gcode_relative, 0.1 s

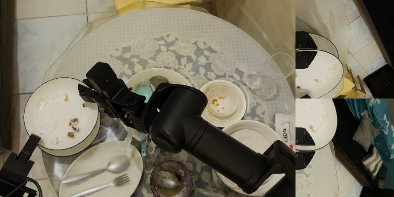R 485 234 106, 36 69 -63, 85 -52 -9, 12. L 323 341 99, 66 9 -75, 70 -43 57, 4. Camera 203 25 954, 30 4 -95, 13 -99 0

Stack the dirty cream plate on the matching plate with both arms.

T1 G91 G1 X-1.2 Y1.1 Z-2.4 A0.0 B0.0 C0.2 S0.0
T2 G91 G1 X-1.4 Y0.3 Z-2.2 A0.0 B0.1 C0.5 S0.0
